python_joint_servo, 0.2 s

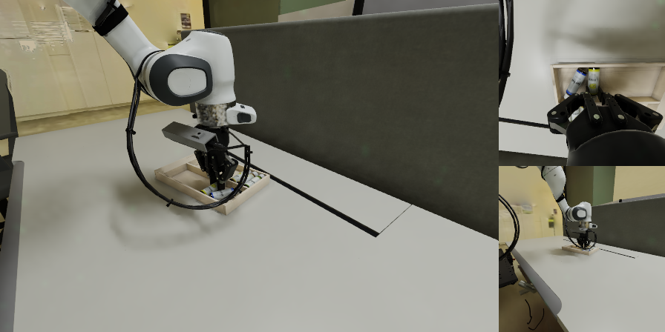R joints -3 51 -1 -95 3 146 -17, 664 -32 20, 0 -1 -100, -17 99 0, 24. Camera 388 -505 353, 56 69 -46, 77 -64 -1
arm.servo_j([-0.047, 0.884, -0.009, -1.651, 0.057, 2.540, -0.291])
arm.gripper.move(0.024)

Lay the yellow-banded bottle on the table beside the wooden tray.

arm.servo_j([-0.051, 0.863, -0.004, -1.663, 0.059, 2.528, -0.295])
arm.gripper.move(0.000)
